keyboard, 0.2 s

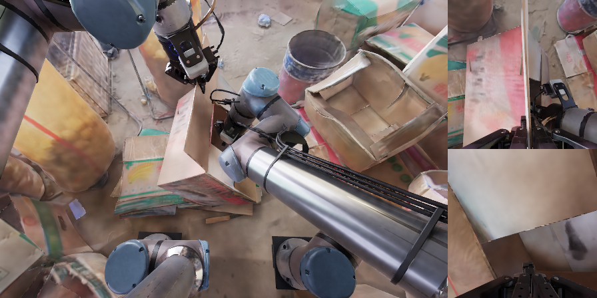R -5 607 312, -29 96 -1, -82 -24 51, 0. L -67 375 355, 19 98 0, 98 -19 -6, 5. Camera 945, -1 91 42, 100 1 0

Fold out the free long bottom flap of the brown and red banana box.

R> d8 r1 x1 L> x5
